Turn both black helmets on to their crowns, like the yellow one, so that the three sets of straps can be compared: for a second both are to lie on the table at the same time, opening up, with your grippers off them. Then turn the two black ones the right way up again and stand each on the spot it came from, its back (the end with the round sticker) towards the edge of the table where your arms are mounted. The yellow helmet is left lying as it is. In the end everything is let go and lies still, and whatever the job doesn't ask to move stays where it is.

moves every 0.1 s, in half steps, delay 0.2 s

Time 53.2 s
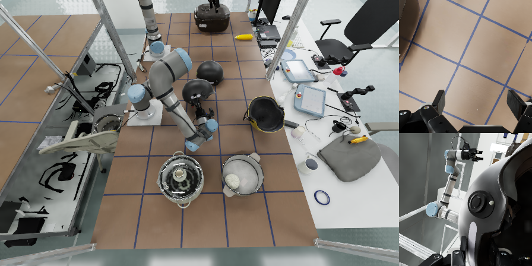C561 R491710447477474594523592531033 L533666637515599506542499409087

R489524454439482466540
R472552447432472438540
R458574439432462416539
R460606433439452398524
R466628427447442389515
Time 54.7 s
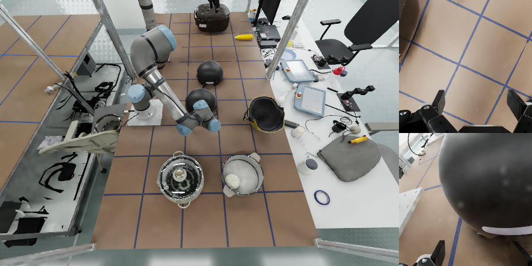C561 R487741423459564566590542515088 L533666637515599506542499409087

R534406441
R532382447
R525380459
R519384469
R511414482
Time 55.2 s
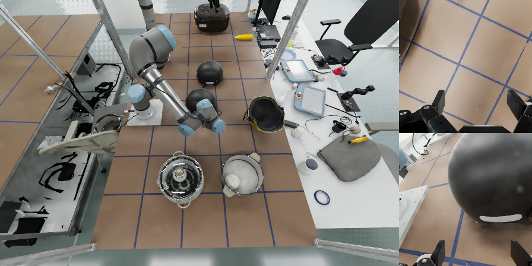C561 R492729414460564565590541516088 L533666637515599506542499409087

R506444488
R502468494
R500484498
R500494500
hold
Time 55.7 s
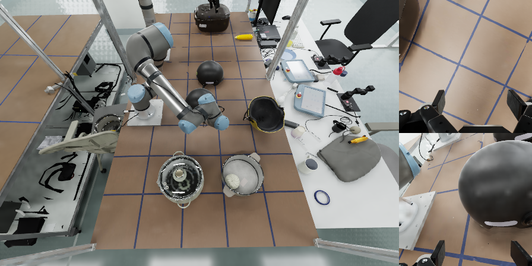C561 R493719412460564565590541516088 L533666637515599506542499409087

hold
hold
hold
hold
hold
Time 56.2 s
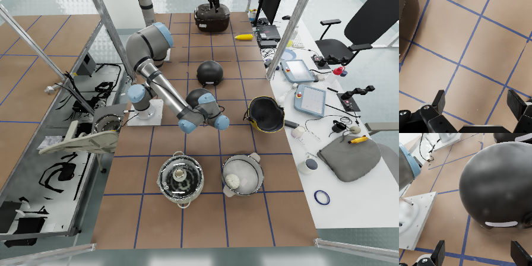C561 R493718412460564565590541516088 L533666637515599506542499409087

hold
hold
hold
hold
hold
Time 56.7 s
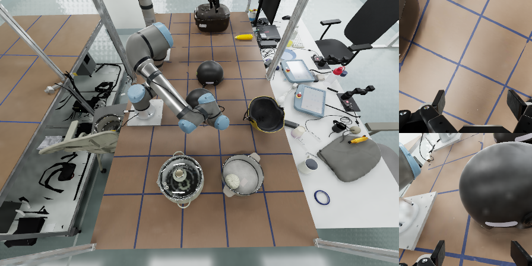C561 R493718412460564565590541516088 L533666637515599506542499409087

hold
hold
hold
hold
hold
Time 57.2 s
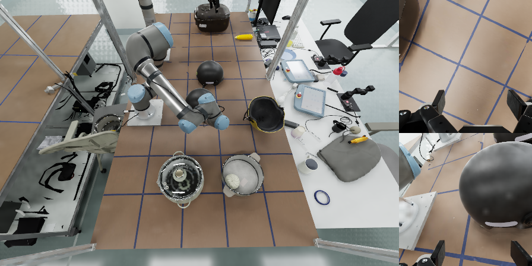C561 R493718412460564565590541516088 L533666637515599506542499409087

done
